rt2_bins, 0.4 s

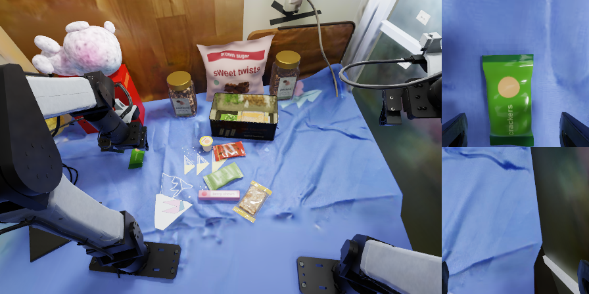R 241 -315 234, 37 -14 -92, -6 -99 13, 97. L 277 318 48, 21 1 -98, 14 -99 2, 70. Camera -76 -2 542, 60 10 -79, 10 -99 -5

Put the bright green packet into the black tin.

0 128 128 128 128 128 128 0 128 128 128 128 128 128 76
